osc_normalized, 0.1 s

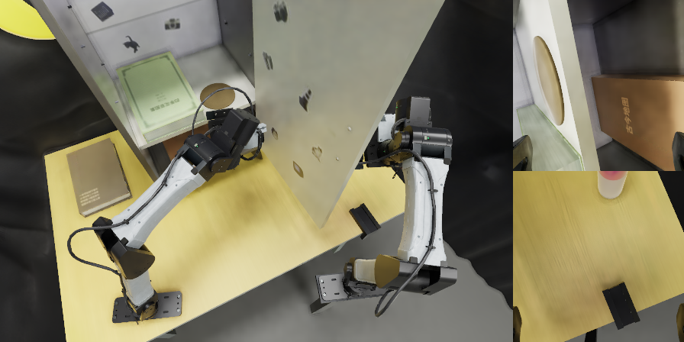R 272 -356 303, 45 0 -89, -3 -100 -2, 98. L 384 33 338, 85 7 -52, -52 -5 -85, 88. Camera -122 -19 971, 50 -3 -87, -10 -100 -2

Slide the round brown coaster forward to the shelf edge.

[0.000, 0.000, 0.000, 0.000, 0.000, 0.000, -1.00, 0.007, -0.018, -0.001, 0.012, -0.007, -0.005, -0.76]
